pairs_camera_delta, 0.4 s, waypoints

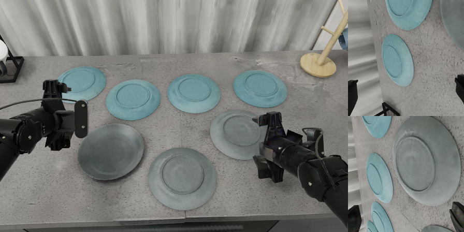R 214 59 644, -16 -18 97, 13 97 20, 98. L -267 -13 655, 3 -23 97, -3 97 23, 98. Camera 657, 0 -62 -78

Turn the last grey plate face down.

R: position x=+48 y=+21 z=-48 rotation rx=+7.0 ry=+3.7 rz=+5.6 grip=-1 | L: position x=+39 y=+70 z=-18 rotation rx=+2.9 ry=+4.5 rz=+5.5 grip=+1
